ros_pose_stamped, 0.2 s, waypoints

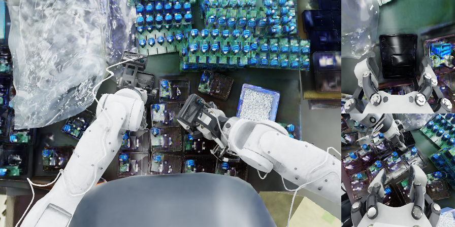R 353 -67 130, 47 67 -57, 82 -57 0, 49. L 461 59 17, 48 -14 -87, -28 -96 0, 89. Camera 189 -17 1010, 18 -1 -98, -7 -100 0
right_pose: {position: {x: 0.3531, y: -0.0672, z: 0.1302}, orientation: {x: -0.788, y: -0.408, z: -0.408, w: 0.215}}
right_gripper: {position: 0.0493}
left_pose: {position: {x: 0.4611, y: 0.0588, z: 0.0171}, orientation: {x: 0.957, y: -0.135, z: 0.255, w: 0.038}}
left_gripper: {position: 0.0888}

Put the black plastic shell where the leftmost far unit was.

right_pose: {position: {x: 0.3531, y: -0.0671, z: 0.1303}, orientation: {x: -0.788, y: -0.409, z: -0.408, w: 0.214}}
right_gripper: {position: 0.0504}
left_pose: {position: {x: 0.4595, y: 0.0600, z: 0.0286}, orientation: {x: 0.957, y: -0.134, z: 0.253, w: 0.037}}
left_gripper: {position: 0.0955}
